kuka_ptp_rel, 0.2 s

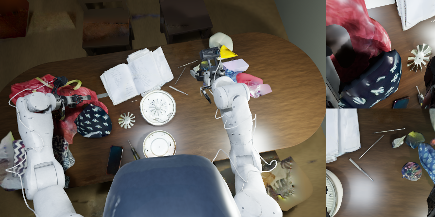R joints -52 -65 80 -111 -66 11 81, 560 -243 312, 80 11 -60, 14 -99 0, 120. L joints 41 -54 -75 -52 22 -12 -79, 544 376 130, 31 -45 -84, -2 -88 47, 100. Camera 185 -14 1030, 28 -3 -96, -12 -99 0

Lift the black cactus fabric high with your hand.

L: PTP_REL {A1 -2.09, A2 -2.68, A3 2.23, A4 6.45, A5 2.31, A6 -1.33, A7 2.05}
L: GRIP(99.9)
